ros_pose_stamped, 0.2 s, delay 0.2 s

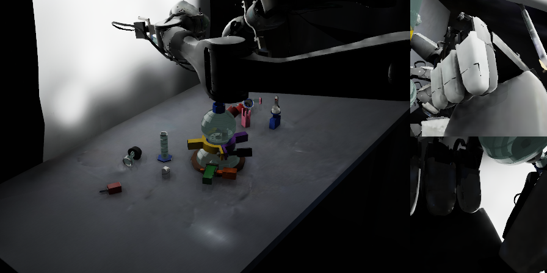R 517 -10 202, 50 70 -51, -58 71 40, 62, tips 42 117 70, 45 30 77, 27 74 5, 40 74 -9, 51 73 -27. L 600 36 240, -1 -39 -92, 35 -86 36, 17, tips 36 -94 67, 35 -50 69, 12 -75 5, 24 -76 -10, 38 -77 -26. Camera -248 942 737, 56 -66 -51, -76 -65 0
right_pose: {position: {x: 0.5168, y: -0.0098, z: 0.2023}, orientation: {x: -0.200, y: 0.846, z: 0.326, w: 0.372}}
right_gripper: {position: 0.0617}
right_thumb: {thumb_x: 0.0419, thumb_y: 0.1168, thumb_z: 0.0702}
right_index: {index_x: 0.0448, index_y: 0.0302, index_z: 0.0773}
right_middle: {middle_x: 0.0269, middle_y: 0.0744, middle_z: 0.0045}
right_ring: {ring_x: 0.0403, ring_y: 0.0743, ring_z: -0.0088}
right_little: {little_x: 0.0513, little_y: 0.0729, little_z: -0.0271}
left_pose: {position: {x: 0.6004, y: 0.0358, z: 0.2395}, orientation: {x: 0.964, y: 0.176, z: -0.040, w: 0.196}}
left_gripper: {position: 0.0168}
left_thumb: {thumb_x: 0.0363, thumb_y: -0.0941, thumb_z: 0.0672}
left_index: {index_x: 0.0347, index_y: -0.0503, index_z: 0.0689}
left_middle: {middle_x: 0.0123, middle_y: -0.0746, middle_z: 0.0049}
left_ring: {ring_x: 0.0242, ring_y: -0.0764, ring_z: -0.0097}
left_little: {little_x: 0.0379, little_y: -0.0775, little_z: -0.0258}

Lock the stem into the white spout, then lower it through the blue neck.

right_pose: {position: {x: 0.5166, y: -0.0097, z: 0.2023}, orientation: {x: -0.200, y: 0.846, z: 0.326, w: 0.372}}
right_gripper: {position: 0.0177}
right_ring: {ring_x: 0.0403, ring_y: 0.0743, ring_z: -0.0089}
left_pose: {position: {x: 0.5978, y: 0.0328, z: 0.2413}, orientation: {x: 0.954, y: 0.159, z: -0.016, w: 0.252}}
left_gripper: {position: 0.0000}
left_thumb: {thumb_x: 0.0363, thumb_y: -0.0943, thumb_z: 0.0673}
left_little: {little_x: 0.0379, little_y: -0.0774, little_z: -0.0259}
